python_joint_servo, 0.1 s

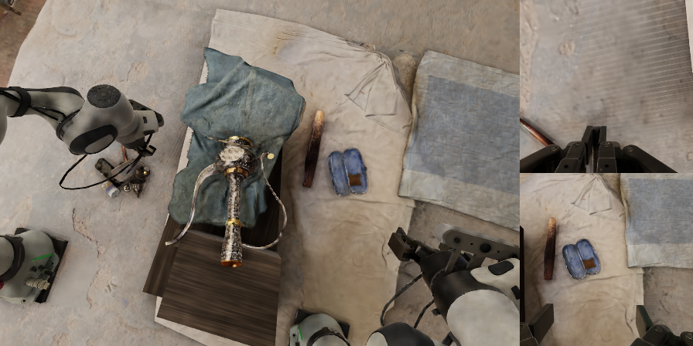R joints -7 -64 -6 -163 -1 125 -10, 344 -532 392, 46 -1 -89, 0 -100 2, 87. L joints -13 21 -15 -133 6 143 -22, 408 240 32, -16 5 -99, -20 -98 -1, 11. Camera 277 -207 1045, 16 5 -99, 27 -96 0
right.servo_j([-0.119, -1.114, -0.100, -2.836, -0.022, 2.180, -0.178])
right.gripper.move(0.087)
left.servo_j([-0.234, 0.374, -0.267, -2.325, 0.106, 2.504, -0.387])
left.gripper.move(0.011)

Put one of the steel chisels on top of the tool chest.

right.gripper.move(0.088)
left.servo_j([-0.217, 0.089, -0.345, -2.414, -0.037, 2.335, -0.346])
left.gripper.move(0.000)
